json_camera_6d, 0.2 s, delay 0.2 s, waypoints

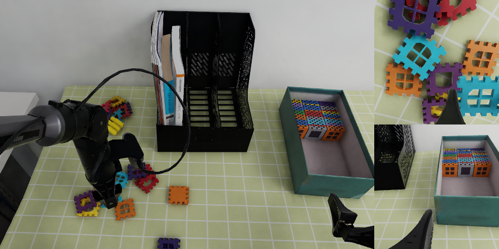R 322 143 511, -2 -48 88, 100 4 5, 100. L -173 152 613, 0 74 67, 44 60 -67, 47. Camera 629, 1 -65 -76
{"right": {"position": [0.322, 0.143, 0.511], "rotation": [0.058, -0.878, -0.476, 0.998, 0.040, 0.047], "gripper": 0.100}, "left": {"position": [-0.173, 0.152, 0.613], "rotation": [0.899, -0.292, 0.325, 0.437, 0.602, -0.668], "gripper": 0.047}}

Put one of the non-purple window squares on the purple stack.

{"right": {"position": [0.322, 0.143, 0.511], "rotation": [0.057, -0.877, -0.476, 0.998, 0.040, 0.046], "gripper": 0.100}, "left": {"position": [-0.115, 0.182, 0.580], "rotation": [0.943, -0.220, 0.251, 0.333, 0.658, -0.676], "gripper": 0.035}}
